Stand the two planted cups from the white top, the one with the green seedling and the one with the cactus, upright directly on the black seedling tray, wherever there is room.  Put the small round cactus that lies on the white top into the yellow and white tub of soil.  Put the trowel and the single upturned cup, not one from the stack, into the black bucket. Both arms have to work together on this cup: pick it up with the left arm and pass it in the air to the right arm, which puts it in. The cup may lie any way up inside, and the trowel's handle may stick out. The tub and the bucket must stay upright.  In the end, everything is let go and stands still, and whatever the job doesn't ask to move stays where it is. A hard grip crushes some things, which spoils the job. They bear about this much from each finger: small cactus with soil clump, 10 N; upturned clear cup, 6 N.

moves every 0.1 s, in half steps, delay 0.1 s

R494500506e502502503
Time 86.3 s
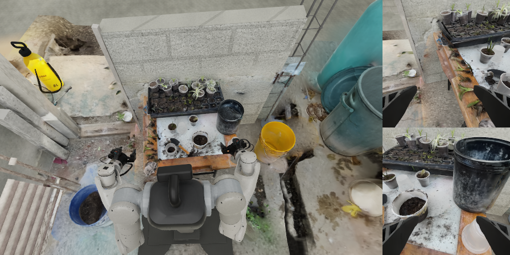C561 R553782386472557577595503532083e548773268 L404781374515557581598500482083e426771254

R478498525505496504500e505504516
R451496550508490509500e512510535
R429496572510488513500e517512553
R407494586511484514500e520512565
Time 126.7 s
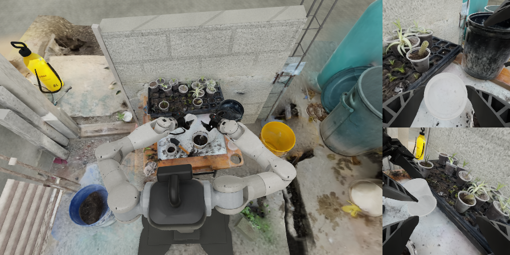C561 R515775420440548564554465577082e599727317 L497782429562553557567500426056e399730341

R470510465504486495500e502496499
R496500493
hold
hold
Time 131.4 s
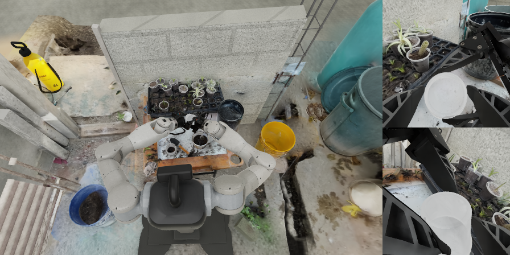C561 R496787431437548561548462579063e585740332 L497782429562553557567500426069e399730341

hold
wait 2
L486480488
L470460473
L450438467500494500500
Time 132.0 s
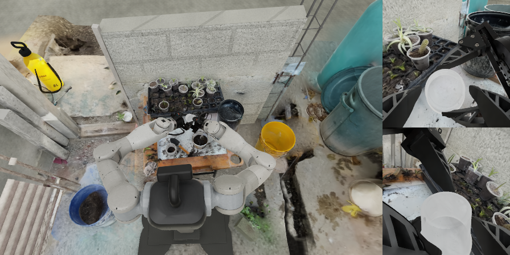C561 R496787431437548561548462579063e585741332 L493779426562554557568500426069e395728338

L440434461497490502500
L438446470493486504500
L442460481491480505500
L455474487492482507500
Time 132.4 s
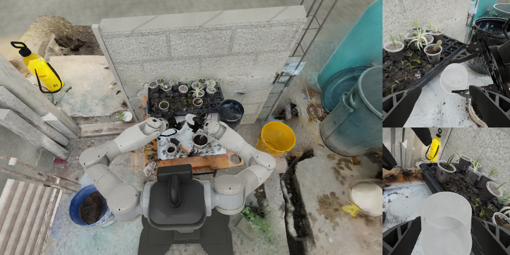C561 R496787431437548561548462579063e585741332 L479770420553560560576498435069e385723332

L453476491492482507500
L439476492490476506500
L456480496494482506500
L460480496494484506500
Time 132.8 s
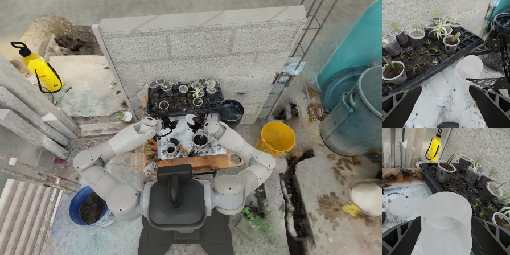C561 R496787431437548561548462579063e585741332 L468766418541566563585498447069e382721329

L442480493488478507500
L453478500494482506500
L451468496494484506500
L434458491490480506500
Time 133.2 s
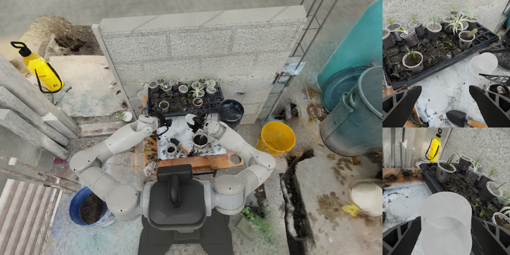C561 R496787431437548561548462579063e585741332 L458763416529573562591498459069e379718326

L439438499498486504500
L460440499
L478464499e488472488
L494486501e495482496
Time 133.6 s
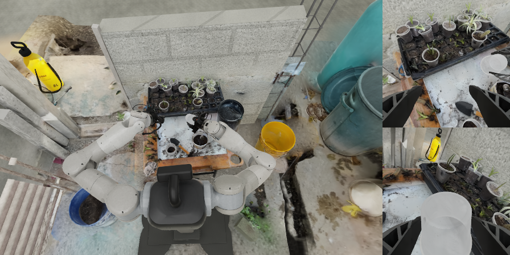C561 R496787431437548561548462579063e585741332 L448753415524574563594499465069e377714324

hold
hold
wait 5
R515484502495502499500
R534468506491502496500
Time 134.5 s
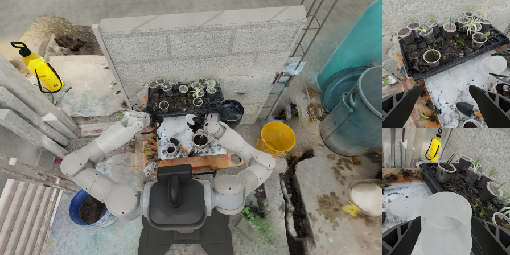C561 R496788430437550560548464580063e586739332 L448753415524574563594499465069e376712323

R561436517489504493500
R577422519484506493500
R583410523484508493500
R584414520483508491500
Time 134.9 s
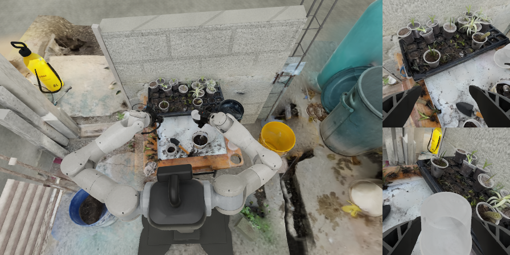C561 R508777432441559555549471582063e589732332 L448753415524574563594499465069e376712323

R588420522482508492500
R594426525480508491500
R573450521486508492500
R547472516493506497500
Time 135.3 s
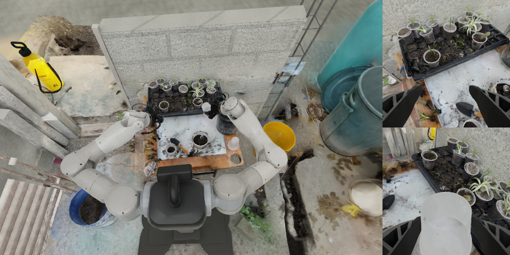C561 R524763435447570548550480584063e592723334 L448753415524574563594499465069e376712323

R532492507493504497500
R535492507493504497500
R533490508493504497500
R534490510493504497500
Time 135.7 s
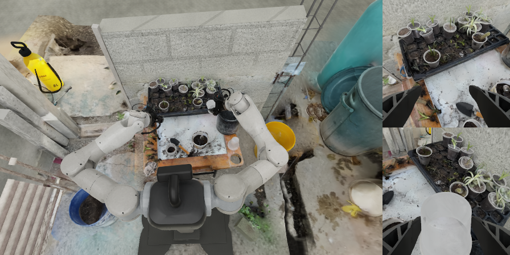C561 R532760436450574545552484584063e591720335 L448753415524574563594499465069e376712323

R530488508493502497500
R527490507495502496500
R527494507493504497500
R529498506493504497500
